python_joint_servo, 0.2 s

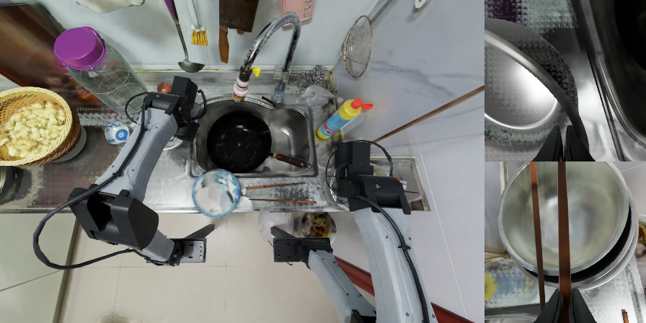R joints -4 70 60 -70 37 93, 212 -344 179, 11 -61 -79, -97 11 -22, 7. L joints -11 113 97 -67 -19 10, 409 208 122, 19 29 -94, -30 -89 -33, 5. Camera 151 0 704, 25 -1 -97, 0 -100 1
right.servo_j([-0.065, 1.218, 1.050, -1.214, 0.642, 1.629])
right.gripper.move(0.007)
left.servo_j([-0.184, 1.965, 1.694, -1.161, -0.323, 0.177])
left.gripper.move(0.005)

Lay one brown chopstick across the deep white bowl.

right.gripper.move(0.000)
left.servo_j([-0.095, 2.119, 1.885, -1.215, -0.257, 0.176])
left.gripper.move(0.000)
